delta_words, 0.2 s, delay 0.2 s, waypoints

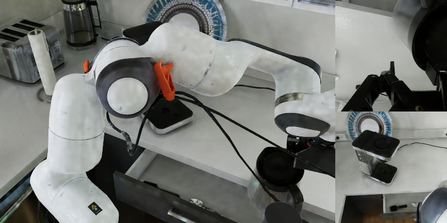R 393 727 694, 7 92 39, -96 -4 27, 56. Camera 909, 0 63 78, 100 0 0

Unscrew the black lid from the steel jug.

R right 6 down 8 away 12 tipnear 1 ccw 1 open 1
